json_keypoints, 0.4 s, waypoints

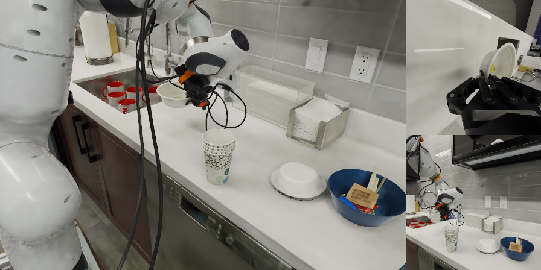R 557 363 117, -5 67 -74, -10 73 68, 12. Camera 13 -455 539, 52 69 -50, 80 -60 0
{"arm": {"points": [562.7, 281.7, 205.2, 558.1, 350.8, 105.9, 555.0, 374.4, 127.7]}}

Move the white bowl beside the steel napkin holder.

{"arm": {"points": [557.3, 276.2, 210.1, 549.7, 342.5, 109.0, 547.3, 366.5, 130.0]}}
